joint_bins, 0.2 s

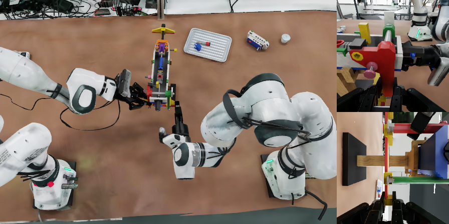R joints 78 35 10 -128 -96 87 71, 282 -49 137, 100 5 -3, 3 2 100, 16. L joints 45 60 -77 -158 13 191 67, 281 81 185, -10 -86 -49, -99 9 5, 24. Camera -271 20 1221, 43 -2 -90, -4 -100 0

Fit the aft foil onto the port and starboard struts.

128 128 128 128 128 128 128 0 128 128 128 128 128 128 128 0
